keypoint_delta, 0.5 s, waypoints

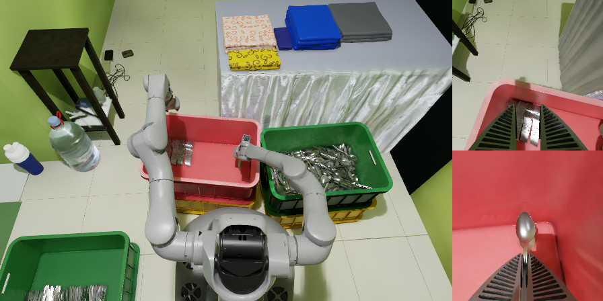R 96 1418 885, -2 87 50, 98 11 -15, 8. L -274 1099 955, -5 89 45, 99 -1 13, 39. Camera 1481, 0 84 54, 100 -1 0

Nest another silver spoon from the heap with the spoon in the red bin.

R498526496485499502514502498 L500500500495500499504500501
